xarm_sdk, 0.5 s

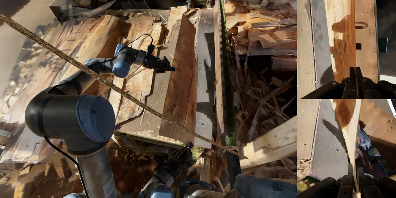R 357 -190 120, 86 -49 -17, -16 -57 80, 8. L 727 -49 231, 7 -91 -41, -1 -41 91, 3. Camera 161 -121 861, 48 22 -85, 23 -97 -12
right.set_servo_cartesian([357.5, -189.9, 120.5, 102.0, -34.8, 53.6])
right.set_gripper_position(80)
left.set_servo_cartesian([726.9, -49.5, 231.1, 114.2, -2.0, 3.6])
left.set_gripper_position(34)

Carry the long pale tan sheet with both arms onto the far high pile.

right.set_servo_cartesian([360.3, -174.4, 128.2, 103.5, -37.1, 55.6])
right.set_gripper_position(0)
left.set_servo_cartesian([721.3, -23.9, 247.0, 117.2, -2.0, 6.3])
left.set_gripper_position(0)
